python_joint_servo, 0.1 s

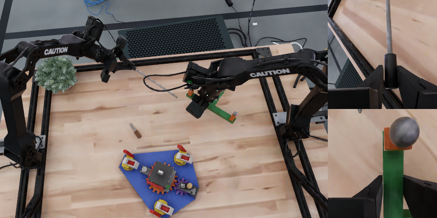R joints -21 96 60 -40 5 19, 143 -153 67, 18 18 -97, 75 -66 2, 20. L joints 57 118 75 -15 48 103, 316 94 75, -11 -80 -59, -53 55 -64, 13. Camera -247 8 884, 41 -3 -91, -10 -99 -2
right.servo_j([-0.366, 1.669, 1.046, -0.703, 0.095, 0.324])
right.gripper.move(0.020)
left.servo_j([1.002, 2.068, 1.313, -0.253, 0.830, 1.794])
left.gripper.move(0.013)

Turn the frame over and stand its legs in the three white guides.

right.gripper.move(0.008)
left.servo_j([0.996, 2.141, 1.320, -0.070, 0.867, 1.706])
left.gripper.move(0.000)
